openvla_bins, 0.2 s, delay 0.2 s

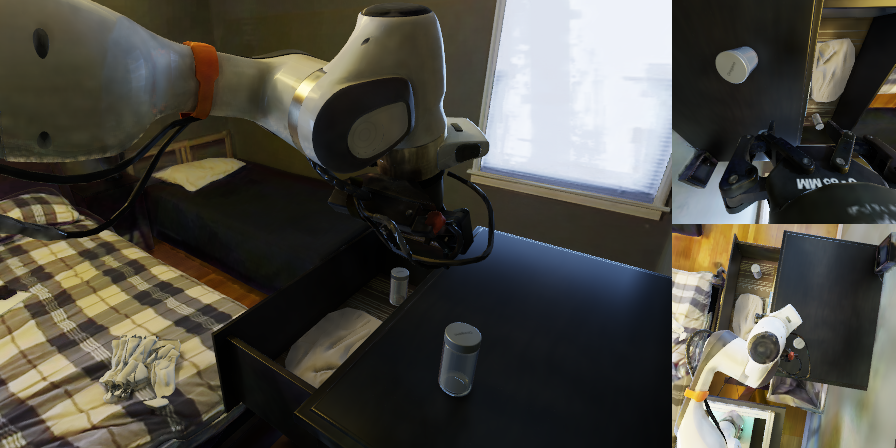R 127 48 599, 20 73 65, -78 -28 56, 88. Camera 438, -1 -90 -44

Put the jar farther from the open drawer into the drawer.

135 143 103 128 128 128 255
